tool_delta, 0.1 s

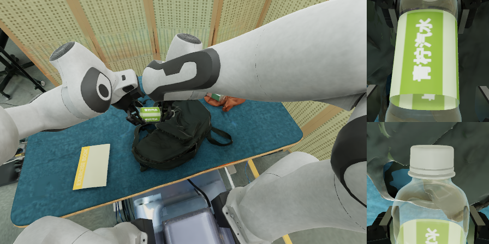R -93 579 390, -33 94 -10, 29 0 -96, 49. L -166 551 368, 33 94 10, 29 0 -96, 73. Camera 808, 0 86 51, 100 0 0

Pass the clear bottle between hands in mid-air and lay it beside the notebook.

R500500500500500500460 L501500501500500500459
